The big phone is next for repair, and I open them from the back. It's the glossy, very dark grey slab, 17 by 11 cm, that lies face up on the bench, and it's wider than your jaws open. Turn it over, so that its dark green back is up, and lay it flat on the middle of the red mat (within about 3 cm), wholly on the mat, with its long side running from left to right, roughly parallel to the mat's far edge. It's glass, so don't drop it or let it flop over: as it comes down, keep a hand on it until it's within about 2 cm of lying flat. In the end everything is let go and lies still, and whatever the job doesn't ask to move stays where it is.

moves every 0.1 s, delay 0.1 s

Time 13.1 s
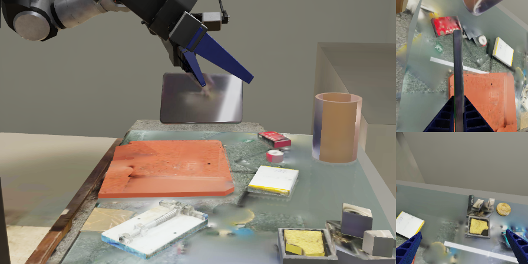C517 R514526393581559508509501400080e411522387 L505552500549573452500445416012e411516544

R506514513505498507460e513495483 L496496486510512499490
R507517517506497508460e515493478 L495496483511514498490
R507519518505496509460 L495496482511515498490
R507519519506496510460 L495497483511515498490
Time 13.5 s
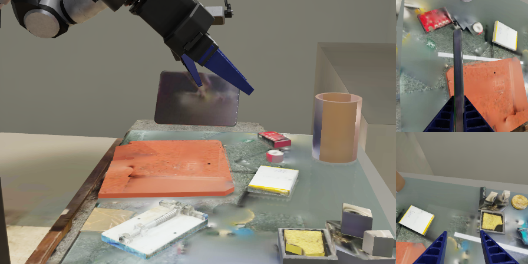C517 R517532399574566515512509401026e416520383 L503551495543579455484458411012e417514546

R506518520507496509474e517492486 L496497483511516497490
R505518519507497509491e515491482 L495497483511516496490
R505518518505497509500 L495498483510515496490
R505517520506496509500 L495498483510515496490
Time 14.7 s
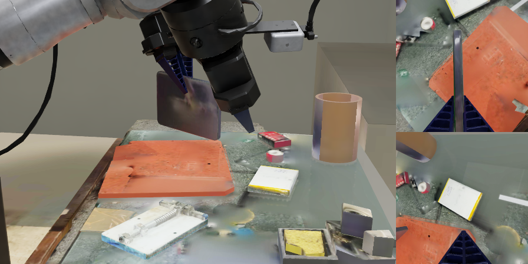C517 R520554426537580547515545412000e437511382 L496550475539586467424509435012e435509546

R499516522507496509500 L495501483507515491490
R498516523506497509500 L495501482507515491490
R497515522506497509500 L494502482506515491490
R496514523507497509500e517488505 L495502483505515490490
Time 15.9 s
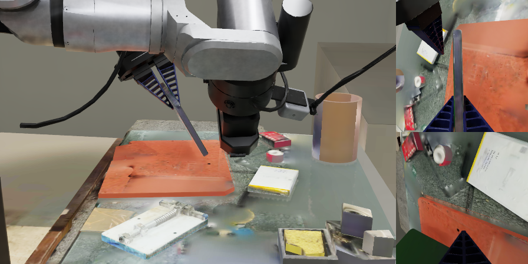C517 R513569448503573569506568427000e452501392 L491553458551575458414550485012e435509546

R494504507503499503500e506493500 L497504494501506496490
R496505502 L499502496500504497490
R497502503501499502500 L499503497501503498490
R495502504502499502500 L499503496501504497490
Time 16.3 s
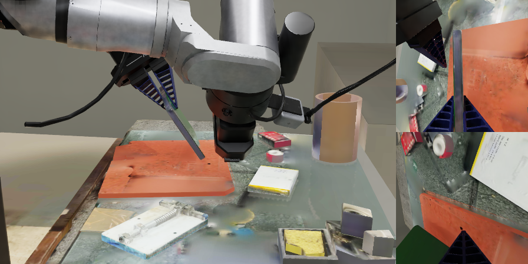C517 R511570449500572570505570428000e454499393 L491554457551574456416553490012e434508547

R495502503502499502500 L499503496500504497490
R495502503502499502500 L499503497500504497490
R495501504502499503500 L499504497501504497490
R496500503 L499503498501503498490
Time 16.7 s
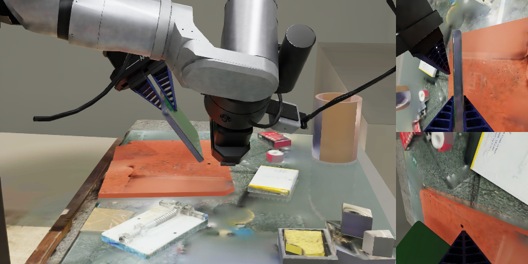C517 R509572450497570572504572430000e455498394 L490554455552571453418557495012e434508548

R498499502e501499497 L500502499
hold
R500503498
hold
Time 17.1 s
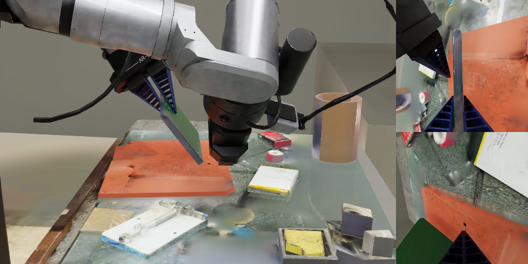C517 R509572451497569572503572431000e456497394 L490555455552571453418557496012e434508548

hold
hold
hold
R495504500 L498506500500500497490
R491508499 L496513499500500494490
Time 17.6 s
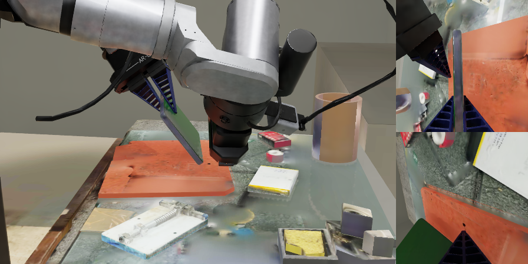C517 R508571451497569572504572431000e455498393 L491555455554569452420560496012e432509548

R489510498 L492517500500500495490
R491509498 L494513500500500496490
R493506498 L496509500
R495505498 L497507500
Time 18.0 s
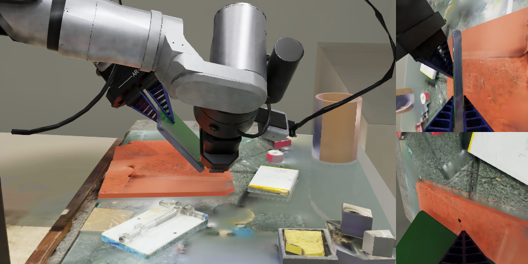C517 R505575451497569572503572431000e452502392 L489560455558566452424565497012e427511548

R497503498 L499503500500499501514
R499502499 L500501500500499501511
L500500500500500500508
L499501500
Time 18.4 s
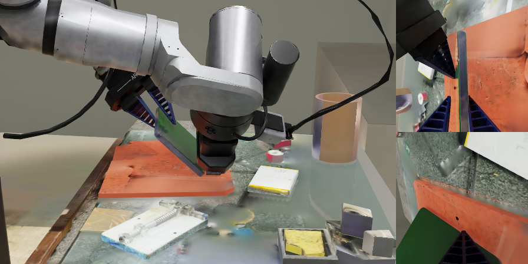C517 R504575451497569572503572431000e451503391 L489561455558566453424565497022e426511548

hold
hold
L501502501500500501516
L503503502500500501516
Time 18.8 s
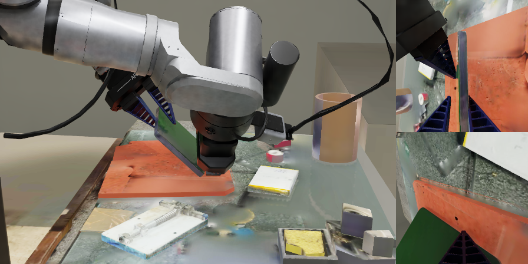C517 R504575451497569572503572431000e451502391 L489561455557567452423564497033e426511548

L500506502500500500518
Re501498494 L494509503500500499511
Re501498493 L490514503500500500507
R499501498 L489517502
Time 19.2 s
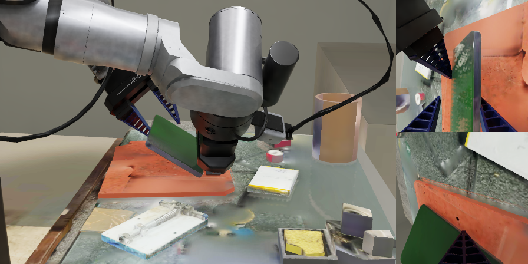C517 R504575451497570572504572430000e451502390 L487565456558566452424565497049e424511548

L491516502
L492515501
L494511501
L496508501
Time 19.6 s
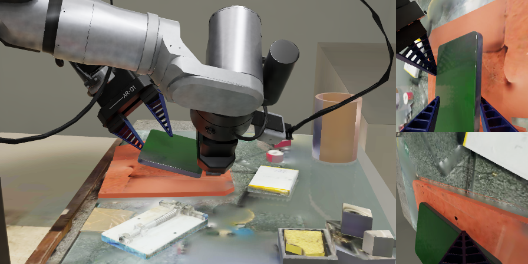C517 R504575451496569572503572431000e451502390 L485570456558566452424564497049e420512548

L494505500
L492503500
L494502499
L495500498
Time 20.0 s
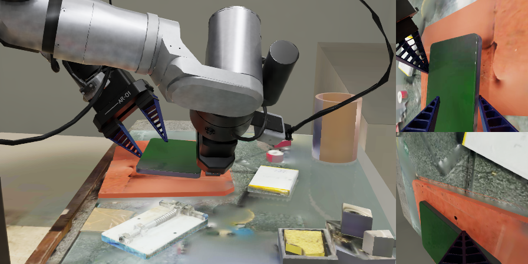C517 R504575451497569572503572431000e451502390 L483572457558566453424564497049e418512548

L494500498
L492500498
L493500498
Re502497495 L493500499
